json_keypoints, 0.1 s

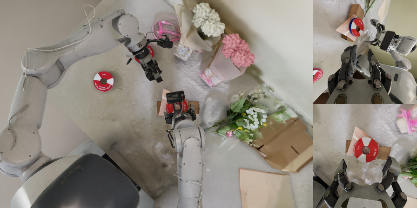R 436 -2 124, 30 39 -87, 79 -62 -1, 111. L 466 142 218, -16 -78 -61, -7 -61 79, 27. Camera 276 -26 1368, 10 9 -99, 67 -74 0
{"right": {"points": [399.5, -49.8, 228.1, 383.8, 38.2, 124.4, 487.2, -42.9, 123.3]}, "left": {"points": [485.0, 235.5, 290.9, 464.3, 128.1, 236.2, 467.4, 156.7, 199.0]}}

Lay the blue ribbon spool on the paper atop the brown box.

{"right": {"points": [391.3, -61.1, 254.6, 376.4, 27.4, 151.2, 480.0, -54.1, 150.5]}, "left": {"points": [484.8, 235.4, 291.0, 464.1, 127.7, 236.7, 467.3, 157.1, 198.6]}}
